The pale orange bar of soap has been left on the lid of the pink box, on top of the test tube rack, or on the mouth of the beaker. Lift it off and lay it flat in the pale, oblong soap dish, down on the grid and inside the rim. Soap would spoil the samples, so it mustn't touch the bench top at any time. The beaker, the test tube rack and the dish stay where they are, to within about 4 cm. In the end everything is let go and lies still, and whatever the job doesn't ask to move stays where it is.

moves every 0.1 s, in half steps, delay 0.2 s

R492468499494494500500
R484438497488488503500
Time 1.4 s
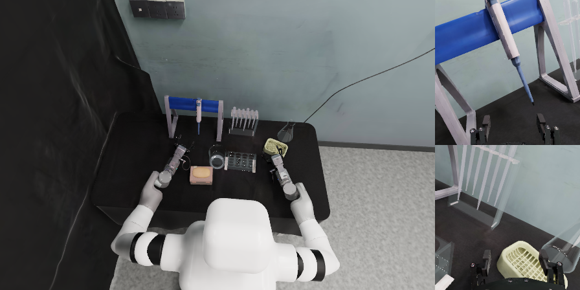C558 R575781419476513596590467527071e607750280 L461775429534507594589530465070e413751294

R474406496488482501500
R462396495486478501500
R451392490484476499500
R445398484482476497500
R432410479484476497500
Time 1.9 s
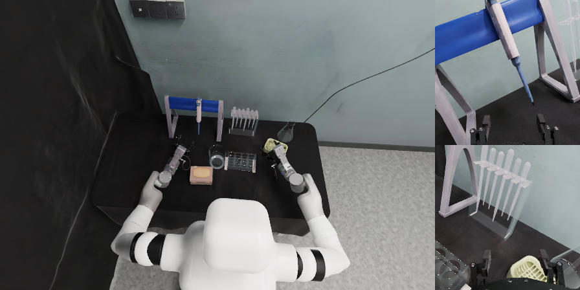C558 R567763416461529587585474546071e614744283 L461775429534507594589530465070e413751294

R424418475484474497500
R426440473484476495500
R436450477490482495500
R438464474490484497500
R434472473488482495500
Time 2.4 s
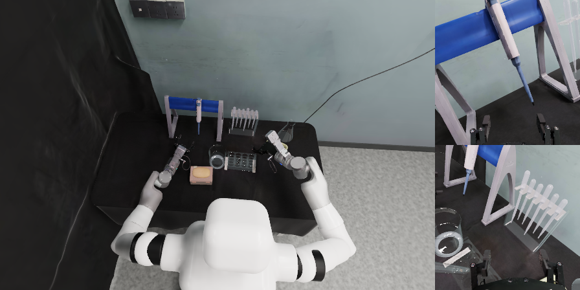C558 R550747410446544572573481566071e617737293 L461775429534507594589530465070e413751294

R432476473490482495500
R432476473490482495500
R432484471490482495500
R430486471492484495500
R432492469489484493500
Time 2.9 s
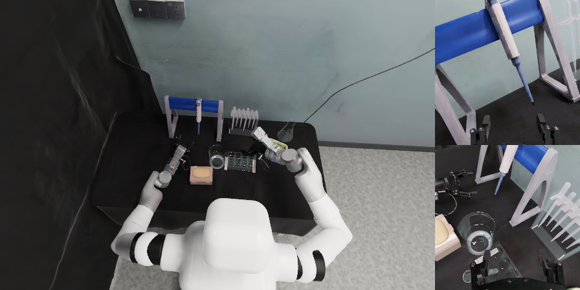C558 R535743403439553559562486577071e615734302 L461775429534507594589530465070e413751294

R432494469489482493500
R434500471491482493500
R434506471491482491500
R436512473491482491500e481468545
R436518473491480491500e481464545
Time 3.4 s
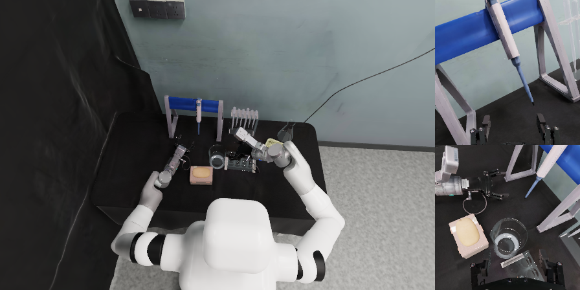C558 R516743394435563542547491588071e609731314 L461775429534507594589530465070e413751294

R442522474491480489500
R444530474491480491500
R448540478491480489500
R450544478491480489500
R457548483493480490500
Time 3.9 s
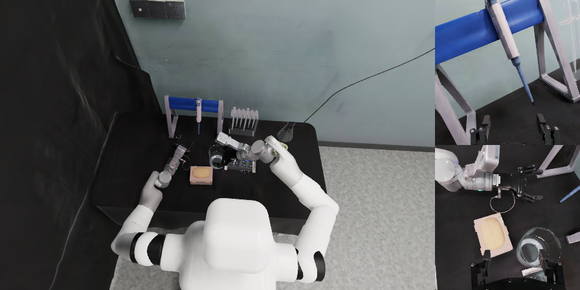C558 R502749387435571526532495595071e604725323 L461775429534507594589530465070e413751294

R465552487495482492500e478478526
R473550490495486492500e480480522
R481538493495490492500
R488530495498492494500
R490526497500492496500
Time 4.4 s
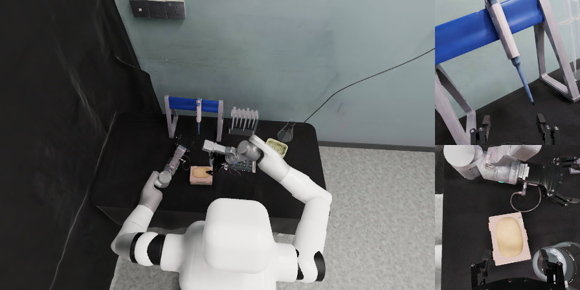C558 R493761383437577512517498599071e597721329 L461775429534507594589530465070e413751294

R494522496498494498500
R494518498498496498500
R496516500500496498500
R496514498
R496514500500496498500
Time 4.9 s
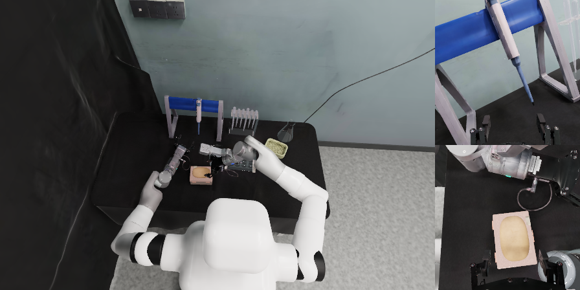C558 R490768382439579507511500599071e594721331 L461775429534507594589530465070e413751294

R496514498
R496510498500498498500
R498506500
hold
hold
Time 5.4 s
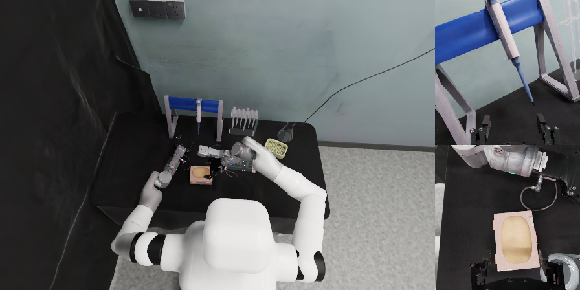C558 R490770382440580506509500600071e593721332 L461775429534507594589530465070e413751294

hold
R486516507
R473530510500498498500
R478524504
R482522503
R484526505
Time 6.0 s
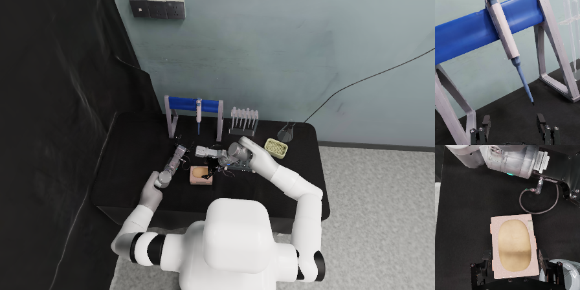C558 R487774383440580505508500600071e589722333 L461775429534507594589530465070e413751294

R484528501
R488522503
R492514503
R494512500
R494514500
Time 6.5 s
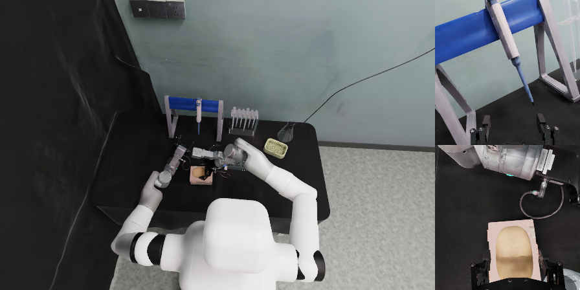C558 R483779384440580505508500600071e585724333 L461775429534507594589530465070e413751294

R494516500
R496516500
R494514500
R496510500
R498504498
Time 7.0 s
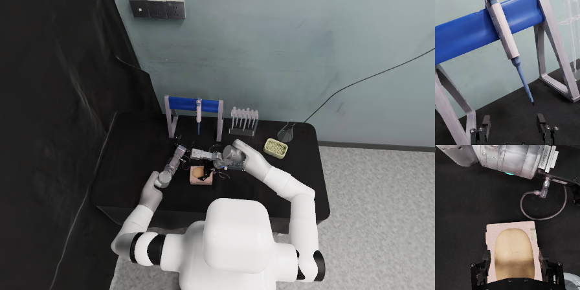C558 R482782384440580505508500600071e584725333 L461775429534507594589530465070e413751294

hold
hold
hold
R500502500500500500460
R502502500500500500460
R502502500500500500460
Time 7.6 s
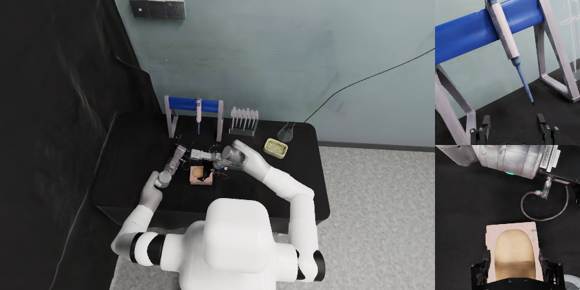C558 R481783384440580505508500600064e583725333 L461775429534507594589530465070e413751294

R500502500500500500460
R500500500500500498460
R504466502
R506432504498502500490
R515400515500504502490
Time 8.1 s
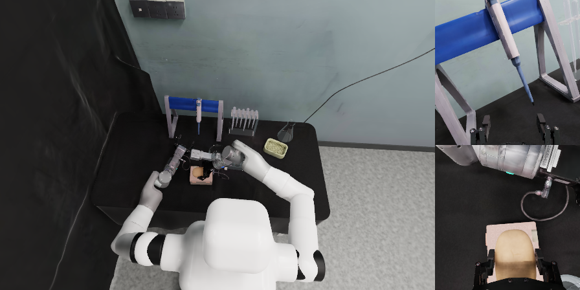C558 R481782384441581505508500600058e584724333 L461775429534507594589530465070e413751294

R526392522502506500490
R545396535502508500490
R557406542502508500490
R565434545502510498490
R559456540500508498490
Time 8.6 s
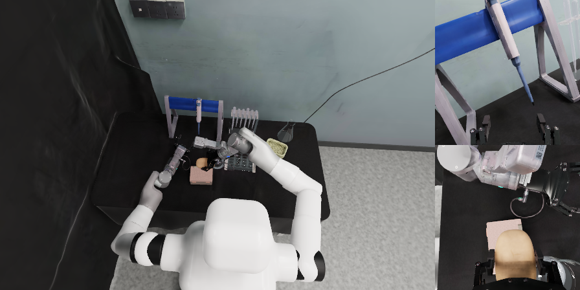C558 R489760388442581507512501599058e588715336 L461775429534507594589530465070e413751294

R559468538498508498490
R536478525
R540486527502506500490
R550490530500506500490
R567488543500508498490
